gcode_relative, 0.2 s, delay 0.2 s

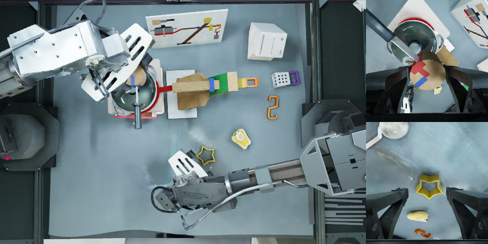R -89 -59 61, 15 -21 -97, 77 64 -1, 56. L 126 97 273, 4 -10 -99, 74 -67 10, 44. Camera 0 2 848, 5 -1 -100, -1 -100 1

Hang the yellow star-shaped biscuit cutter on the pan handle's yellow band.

T1 G91 G1 X0.0 Y0.0 Z0.0 A0.0 B0.0 C0.0 S56.6
T2 G91 G1 X2.3 Y1.3 Z0.4 A0.3 B0.1 C1.3 S0.0
